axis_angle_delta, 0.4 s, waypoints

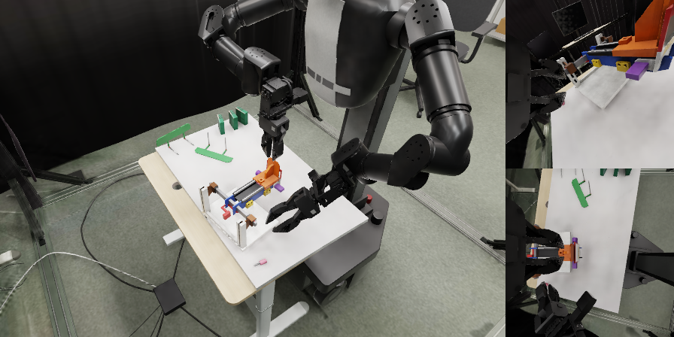R 275 -4 215, 2 1 -100, -15 99 1, 20. L 388 160 96, 73 -28 -62, -38 59 -71, 32. Camera 788 645 964, -40 -59 -70, -83 56 0

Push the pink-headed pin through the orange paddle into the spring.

right position: 0.0 0.1 0.1; rotation: 0.07 -0.80 0.60 0.3; gripper: 2.1
left position: -0.1 0.7 0.1; rotation: 0.84 0.10 -0.53 17.9; gripper: 3.3
